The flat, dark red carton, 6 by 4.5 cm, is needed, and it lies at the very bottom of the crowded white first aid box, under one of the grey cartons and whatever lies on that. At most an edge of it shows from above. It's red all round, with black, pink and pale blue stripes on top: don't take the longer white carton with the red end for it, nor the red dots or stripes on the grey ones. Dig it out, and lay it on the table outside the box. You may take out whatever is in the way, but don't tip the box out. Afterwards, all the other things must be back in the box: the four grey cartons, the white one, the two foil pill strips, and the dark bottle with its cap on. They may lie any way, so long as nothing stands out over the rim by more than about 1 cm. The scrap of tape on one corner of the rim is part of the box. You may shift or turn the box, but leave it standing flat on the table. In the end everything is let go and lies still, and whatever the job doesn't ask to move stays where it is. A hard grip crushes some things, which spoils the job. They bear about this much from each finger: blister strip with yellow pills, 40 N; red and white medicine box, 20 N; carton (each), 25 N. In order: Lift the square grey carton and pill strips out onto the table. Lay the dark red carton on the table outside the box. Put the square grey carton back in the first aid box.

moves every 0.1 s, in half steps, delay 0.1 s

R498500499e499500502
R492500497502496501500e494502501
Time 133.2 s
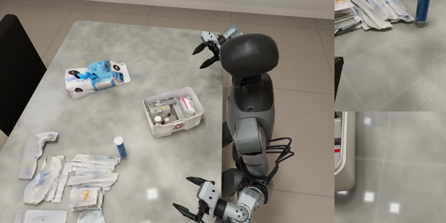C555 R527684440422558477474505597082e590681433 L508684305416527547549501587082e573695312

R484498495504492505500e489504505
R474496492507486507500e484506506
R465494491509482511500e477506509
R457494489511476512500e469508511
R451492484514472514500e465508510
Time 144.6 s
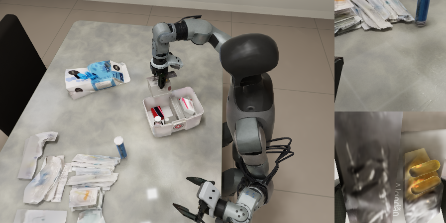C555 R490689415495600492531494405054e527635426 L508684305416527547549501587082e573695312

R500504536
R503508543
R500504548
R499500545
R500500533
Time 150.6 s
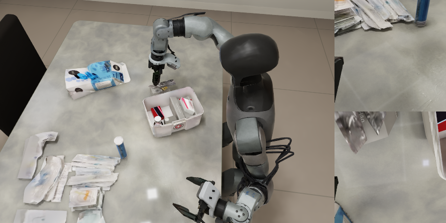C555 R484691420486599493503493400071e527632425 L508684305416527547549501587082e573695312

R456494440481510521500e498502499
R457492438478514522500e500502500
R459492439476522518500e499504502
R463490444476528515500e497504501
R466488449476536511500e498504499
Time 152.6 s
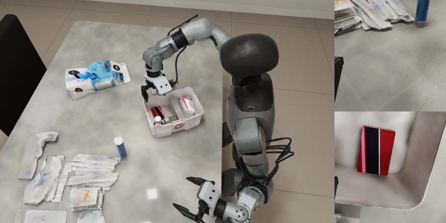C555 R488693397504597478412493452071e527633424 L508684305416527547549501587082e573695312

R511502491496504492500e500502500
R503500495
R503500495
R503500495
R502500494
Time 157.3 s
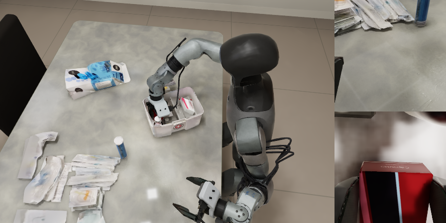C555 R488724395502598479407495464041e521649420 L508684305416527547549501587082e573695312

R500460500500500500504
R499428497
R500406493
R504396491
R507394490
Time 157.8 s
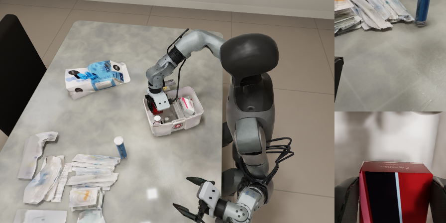C555 R488709397501598482407495464041e524641422 L508684305416527547549501587082e573695312

R514402507497490498500
R521406523497480498500
R517440518496482499500
R508472503497488501500
R501492491497494501500
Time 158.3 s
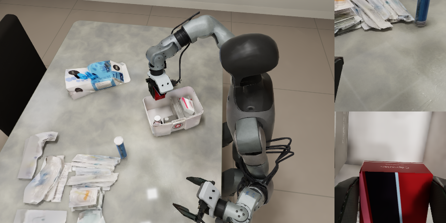C555 R491694401505598481409496458041e529632426 L508684305416527547549501587082e573695312

R498492492
R496492492
R496492492
R497494493
R498496496
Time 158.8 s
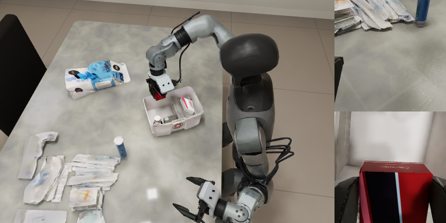C555 R491693400505598480410496457041e529632427 L508684305416527547549501587082e573695312

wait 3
R499500504e501500503
R499500516499496504500e506500509
R500500533500492507500e513502520
R502504554502486511500e521504530
R510508569504482512500e526506536
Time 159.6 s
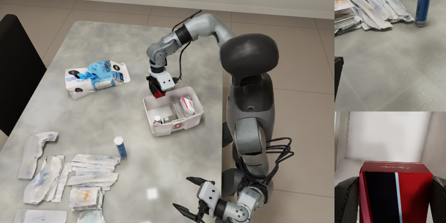C555 R491692405501598480412491453041e532632430 L508684305416527547549501587082e573695312

R523512582506478509500e533508541
R539516590506476506500e539510543
R555522591506472502500e545512541
R571526595507472497500e549512542
R586528591508472491500e551512536
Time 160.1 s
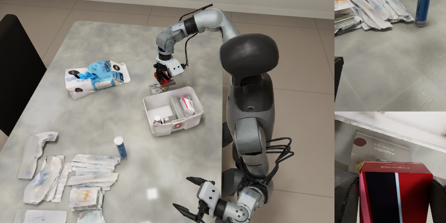C555 R499694424498599483422488439041e541633438 L508684305416527547549501587082e573695312

R598528584507474486500e551510531
R605528574505476482500e549510528
R605526562502478479500e545510523
R598522548500482481500e539508516
R581516534499486483500e531506511
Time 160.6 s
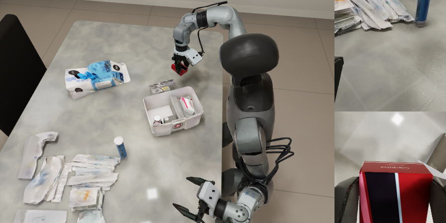C555 R518698440509599486431496427041e551635444 L508684305416527547549501587082e573695312

R559514520500492486500e517504507
R532510507499496490500e506502502
R518508502500498493500
R510508499
R508506498
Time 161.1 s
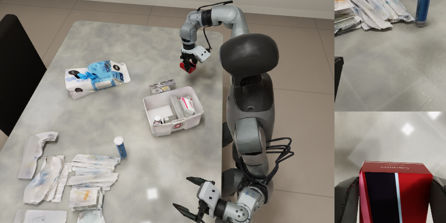C555 R525699443513598487434499425041e554635445 L508684305416527547549501587082e573695312

R507506500
R508506498
R507506497
R506504499
R503502499
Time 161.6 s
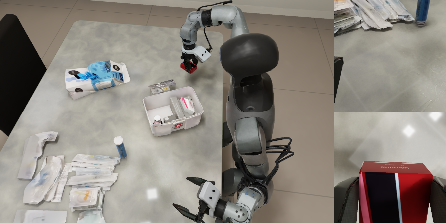C555 R525699443515598487434500425041e554635445 L508684305416527547549501587082e573695312

hold
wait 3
R500512500
R500524500
R499532502
R496532502
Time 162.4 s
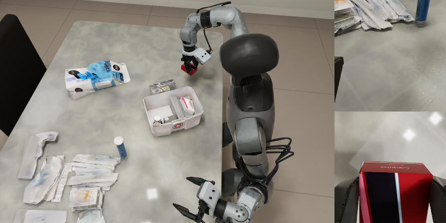C555 R526703442516598486434500425041e553636445 L508684305416527547549501587082e573695312

R496532502
R498528503
R496528502
R498528503
R496532502
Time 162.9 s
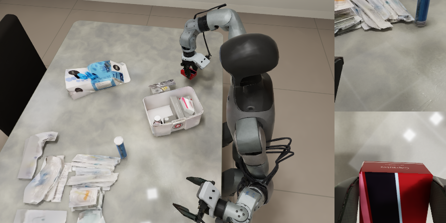C555 R526710442516598486434500425041e550638445 L508684305416527547549501587082e573695312

R497532505
R497532505
R496526507
R497526505
R497528505
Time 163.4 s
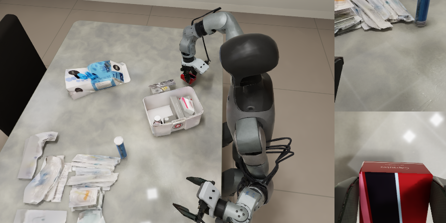C555 R526716442516598486434500425041e548641445 L508684305416527547549501587082e573695312

R498532506
R497532508
R497532508
R496526507
R497514508503500502523
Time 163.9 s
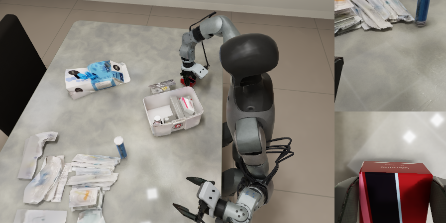C555 R526724442516598486434500425041e545645444 L508684305416527547549501587082e573695312

R497504508503500502523
R499500509502500501515
R500500507
R503500507
R501500506
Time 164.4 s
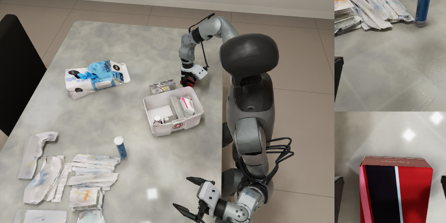C555 R525724442515598486434499425063e545645444 L508684305416527547549501587082e573695312

R502500504
R501474503
R501450503
R497414498504490505507
R492396490504480508507
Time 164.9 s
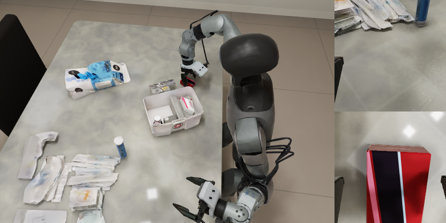C555 R525718443514598488435499424064e547642445 L508684305416527547549501587082e573695312

R489392488508468513512
R485398483508462513509
R491436489507474507505
R497472491502486501500
R502496494
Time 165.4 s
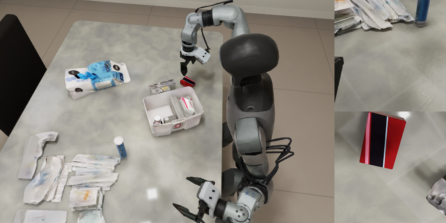C555 R522699442507600496450500413077e555634445 L508684305416527547549501587082e573695312

R497496493
R496496495
R496498495
R496498495
R497498498
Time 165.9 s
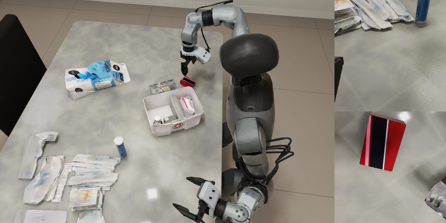C555 R522698442507600495451499413077e555634445 L508684305416527547549501587082e573695312

hold
hold
hold
R492500497501492503500
R483500496501486506500
R474500495503476507500
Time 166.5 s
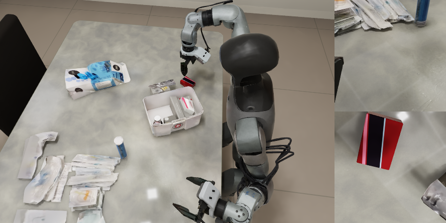C555 R521698441506600495453499412077e554634445 L508684305416527547549501587082e573695312

R472500496503472507500
R473498497503474507500
R472498498503474507500
R471498497502474508500
R474498500503476507500
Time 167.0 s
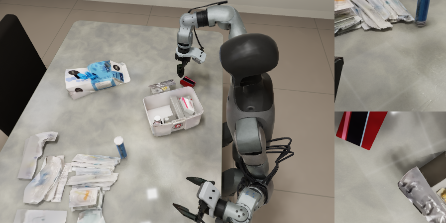C555 R515698439502600496471497404077e549634443 L508684305416527547549501587082e573695312

R471498500502476508500
R469498499503474507500
R471498500504474508500
R473496501504476508500
R477498502503480507500
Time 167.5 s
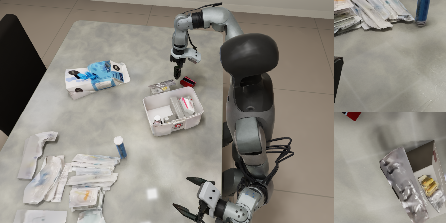C555 R509698438497600496491496401077e545635442 L508684305416527547549501587082e573695312

R477498499503480507500
R479498503503482507500
R482498502504484505500
R483498501504484505500e491490492
R484498502504486505500e494488491
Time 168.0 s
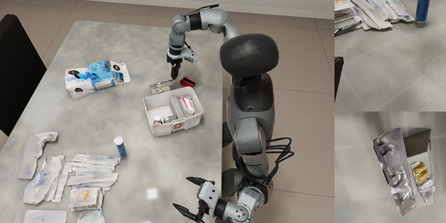C555 R504698437494600496506496400077e542635441 L508684305416527547549501587082e573695312

R487500506504486505500
R491502506503488502500
R488498504503488502500
R488498504503492502500
R488496504504492505500
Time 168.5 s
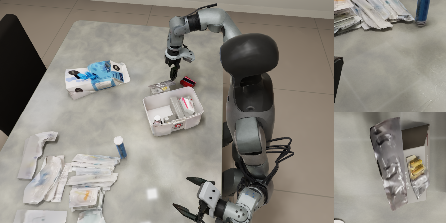C555 R502698436493600495514496401077e541634439 L508684305416527547549501587082e573695312

R487496506504494505500
R488496504502492504500
R488496504502492504500
R487496506504492505500
R488496504504492505500
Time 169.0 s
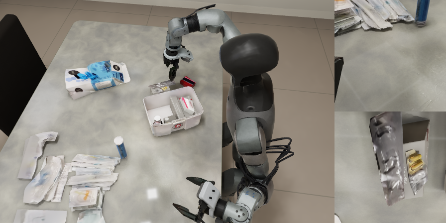C555 R500698436491599495519497402077e540634439 L508684305416527547549501587082e573695312

R488496504504490505500
R488496504502490504500
R488496504502490504500
R488496504504492505500
R489494505504494505500
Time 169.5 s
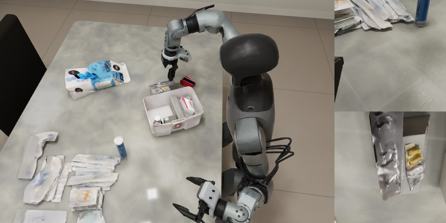C555 R498698435490599494525497403077e539634438 L508684305416527547549501587082e573695312

R492494504503496502500
R495496504
R496496507
R497496508
R497496508
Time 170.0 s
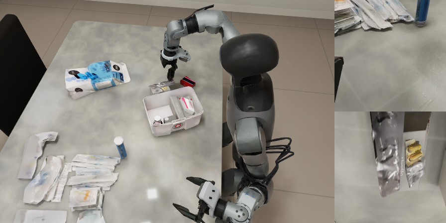C555 R497698435489599495527498404077e539634438 L508684305416527547549501587082e573695312

R498496506
R499498504
hold
hold
hold
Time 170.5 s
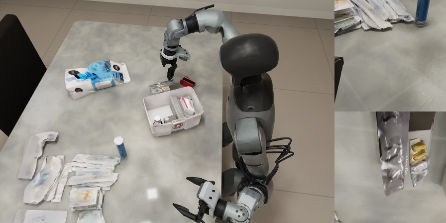C555 R497697436489599495527499404077e539634438 L508684305416527547549501587082e573695312

hold
R494508494500500500494
R491514489498498499494
R488522485497498498493
R488522485498498496500
R488524485
R488524485498500496500
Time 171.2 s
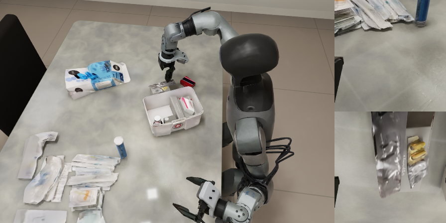C555 R494701434490599496529499404069e536636436 L508684305416527547549501587082e573695312

R488524485
R488524485498498496500
R488524485
R490524486498498496500
R489524491
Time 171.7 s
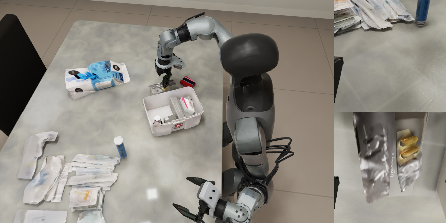C555 R492706430493600494531497405069e531639434 L508684305416527547549501587082e573695312

R490524493499500497500
R492526494
R495528497499500497500
R498530499
R497530501
